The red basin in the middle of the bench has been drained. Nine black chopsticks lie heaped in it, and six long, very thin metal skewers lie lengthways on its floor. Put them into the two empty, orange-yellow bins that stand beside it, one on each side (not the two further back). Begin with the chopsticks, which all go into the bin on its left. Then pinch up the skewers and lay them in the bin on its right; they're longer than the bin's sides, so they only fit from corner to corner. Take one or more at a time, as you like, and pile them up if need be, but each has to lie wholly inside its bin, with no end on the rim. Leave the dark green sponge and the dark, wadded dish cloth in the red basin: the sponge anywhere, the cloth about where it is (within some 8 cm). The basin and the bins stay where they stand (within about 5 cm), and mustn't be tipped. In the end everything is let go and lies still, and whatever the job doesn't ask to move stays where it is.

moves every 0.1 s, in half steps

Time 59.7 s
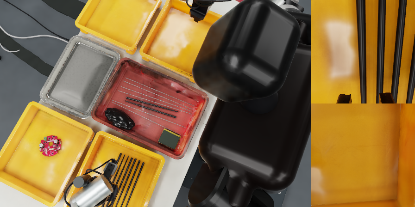C577 R548741402502600502550497587045e603691375 L451768225501600501593500463024e487667187

L501394513500492500500e491422476
L509390542501474502500e487432486
L522398567501458502500
L538432601501448502500
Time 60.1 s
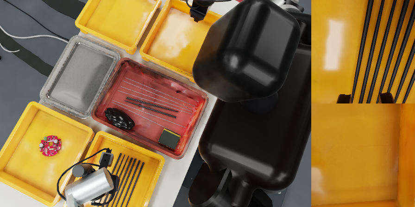C577 R548741402502600502550497587045e603691375 L455748235500600500599500488024e484658186

L543460617501438502500
L553484634503434501506
L550492633503430501506
L554496636504430498500
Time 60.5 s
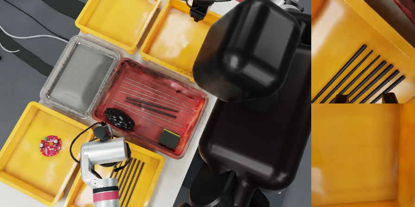C577 R548741402502600502550497587045e603691375 L465745260500600499591500541029e480669200

L554496631502428499500e493582604
L554496631501428502500e500574615
L555496633503430501500
L554500631502438499500
